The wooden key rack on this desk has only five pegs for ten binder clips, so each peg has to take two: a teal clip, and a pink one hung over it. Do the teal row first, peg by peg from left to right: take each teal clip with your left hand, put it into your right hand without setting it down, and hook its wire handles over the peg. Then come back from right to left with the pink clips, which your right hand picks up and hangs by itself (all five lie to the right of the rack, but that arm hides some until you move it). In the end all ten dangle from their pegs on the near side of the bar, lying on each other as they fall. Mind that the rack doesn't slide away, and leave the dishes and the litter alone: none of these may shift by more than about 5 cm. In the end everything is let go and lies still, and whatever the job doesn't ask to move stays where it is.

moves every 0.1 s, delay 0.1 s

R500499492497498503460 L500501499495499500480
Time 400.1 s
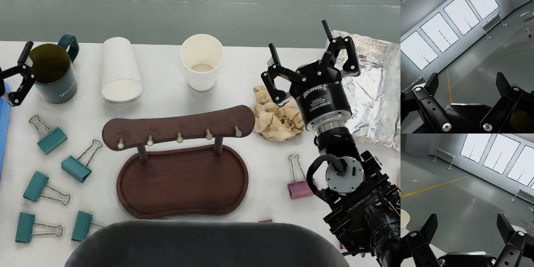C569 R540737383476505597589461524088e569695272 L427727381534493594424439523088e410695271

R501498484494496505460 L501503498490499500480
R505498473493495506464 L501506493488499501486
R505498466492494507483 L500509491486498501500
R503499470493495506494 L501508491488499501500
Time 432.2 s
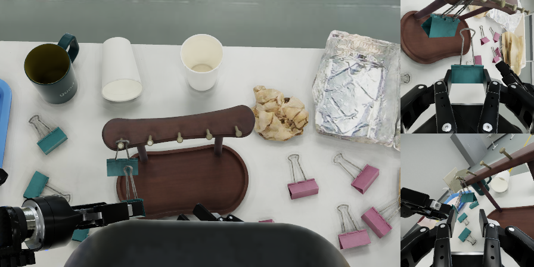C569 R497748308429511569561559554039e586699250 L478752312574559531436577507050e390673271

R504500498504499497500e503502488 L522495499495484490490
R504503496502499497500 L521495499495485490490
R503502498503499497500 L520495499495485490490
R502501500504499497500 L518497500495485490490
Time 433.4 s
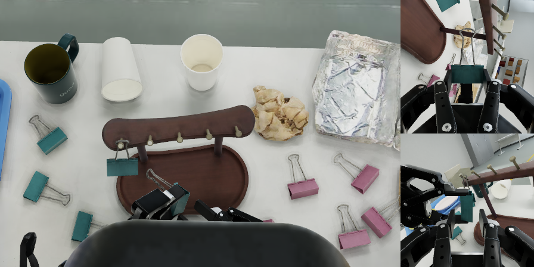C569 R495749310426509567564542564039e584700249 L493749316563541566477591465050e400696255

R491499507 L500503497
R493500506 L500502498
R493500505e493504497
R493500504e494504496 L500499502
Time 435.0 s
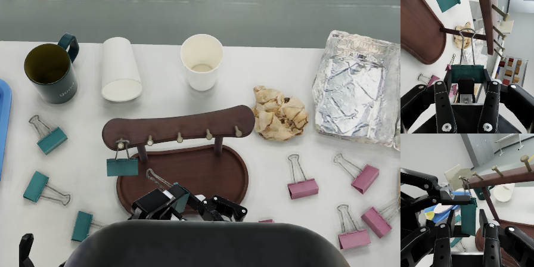C569 R490749314426509567563543564039e579702250 L493750315563542565478590464050e401698250

R500500500499500500460
R501499501500500500474
R500499499501499501480
R500499499500499501480
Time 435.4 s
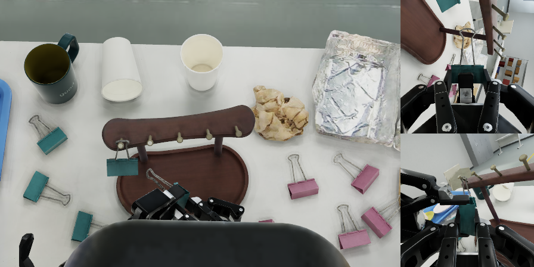C569 R491749315426509567563543564020e579702250 L493750315563542565478590464050e401698250

R499499500500500500480
hold
hold
hold
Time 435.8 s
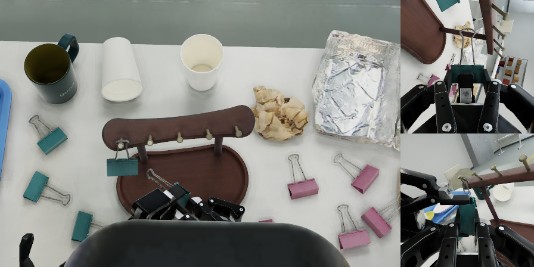C569 R491749315426509567563543564020e579702250 L493750315563542565478590464050e401698250

hold
L500500500500500500519
L500500500500500500519
L500500500500500500516
R501502500
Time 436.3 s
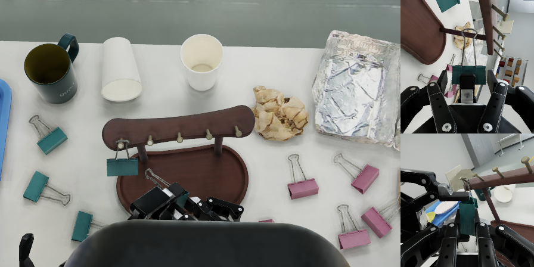C569 R490748314426508567563543565020e579702250 L493750315563542565478590464067e401698249

R501502500
R501502500
hold
L491493490
L482487480
L485493485
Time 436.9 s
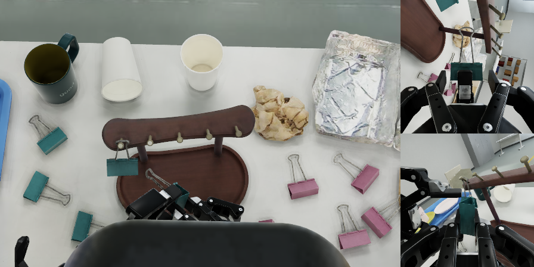C569 R490749315426509567563543565020e579702250 L490746312564541565478591464067e398696248

R502499500499501502490 L492499493501504503500
R504498500498501505490 L497499497503509505500
R511492501497501508490 L495499498505513508500
R518488501496502508490 L493498498506515509500
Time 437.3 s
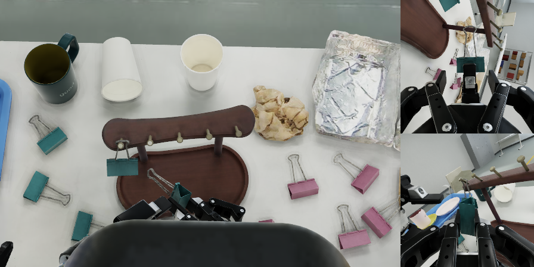C569 R492747314426505567560549563020e580702249 L488747309568544559468590470067e393691249

R523485502496502508490 L491499499507516509500
R524484503496502508490 L490501500507516510500
R522483504496502508490 L488503501507516510500
R520482504496502508490 L488503501507516510500
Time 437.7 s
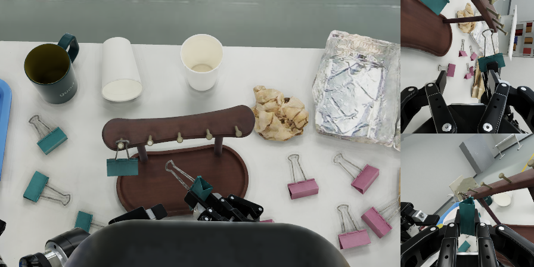C569 R500740315428500569555560558020e586700246 L485747307575548546452587488067e389685254

R515483505496502507490 L488504503507515510500e495488510
R510484506495502507490 L488504503507516509500e496490510
R503485507495502508490 L487506503506516509500
R499487507495502508490 L486507503506515510500
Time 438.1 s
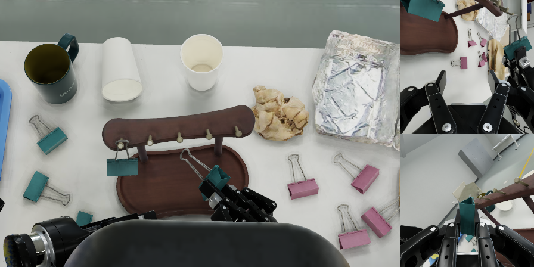C569 R504733318430496571549570552020e589699245 L480750307577555532440579508067e388680259

R492490507495502508490 L487506504507515509500
R487490508495502508490 L487507504507516509500
R482493508494502508490 L486508505506516509500
R480494510494502507490 L486508505506516509500
